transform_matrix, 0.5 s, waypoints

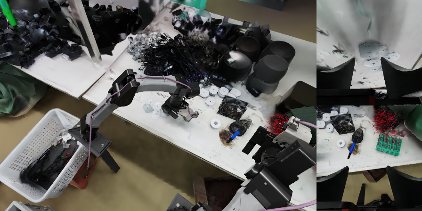R 273 -356 320, 84 0 -54, 1 -100 1, 87. L 366 76 32, -2 3 -100, -100 9 3, 60. Camera -92 -187 908, 43 31 -85, 59 -81 0
right matrix: 0.543 0.009 0.839 0.273 0.014 -1.000 0.002 -0.356 0.839 0.011 -0.544 0.320; gripper: 0.087
left matrix: -0.090 -0.996 -0.024 0.366 -0.995 0.089 0.034 0.076 -0.032 0.027 -0.999 0.032; gripper: 0.060

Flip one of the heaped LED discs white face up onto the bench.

right matrix: 0.543 0.009 0.840 0.273 0.014 -1.000 0.002 -0.356 0.839 0.011 -0.543 0.320
left matrix: -0.085 -0.996 -0.035 0.360 -0.995 0.083 0.045 0.075 -0.042 0.039 -0.998 0.012; gripper: 0.059
